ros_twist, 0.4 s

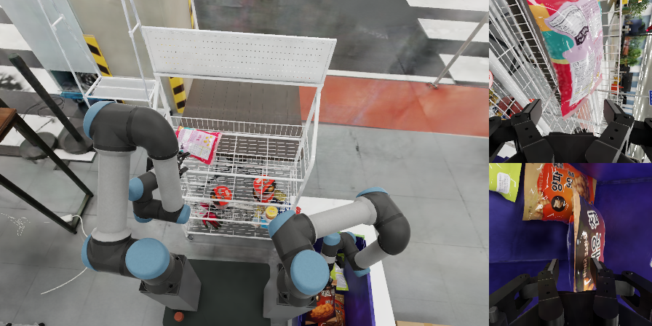R 97 -474 451, -64 3 -77, -75 -24 61, 40. L 451 240 985, 78 -48 -40, 34 -21 91, 75. Camera -196 -40 1943, 57 2 -82, 8 -100 3

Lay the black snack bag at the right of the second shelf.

right_twist: {linear: {x: 0.114, y: 0.080, z: 0.228}, angular: {x: 0.03, y: -0.28, z: 0.86}}
right_gripper: {position: 0.040}
left_twist: {linear: {x: 0.000, y: 0.000, z: 0.000}, angular: {x: 0.00, y: 0.00, z: 0.00}}
left_gripper: {position: 0.075}
